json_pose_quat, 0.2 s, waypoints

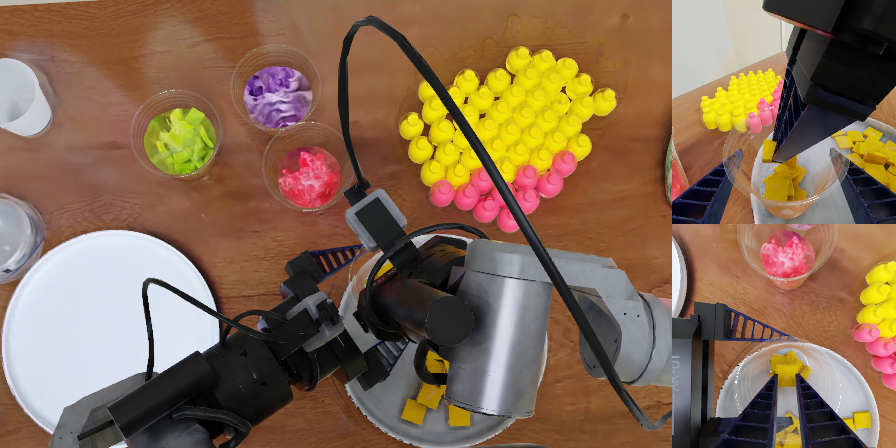R 290 -62 89, 31 24 -92, 54 -84 -4, 20. L 284 -64 70, 48 -86 -20, -87 -48 0, 88. Camera 174 5 1003, 19 -1 -98, -8 -100 0
{"right": {"position": [0.290, -0.062, 0.089], "rotation": [0.076, -0.941, -0.273, -0.186], "gripper": 0.020}, "left": {"position": [0.284, -0.064, 0.070], "rotation": [0.320, 0.668, -0.394, 0.545], "gripper": 0.088}}

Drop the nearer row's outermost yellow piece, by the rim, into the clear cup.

{"right": {"position": [0.289, -0.060, 0.082], "rotation": [0.077, -0.941, -0.272, -0.185], "gripper": 0.009}, "left": {"position": [0.284, -0.065, 0.071], "rotation": [0.319, 0.668, -0.395, 0.544], "gripper": 0.081}}
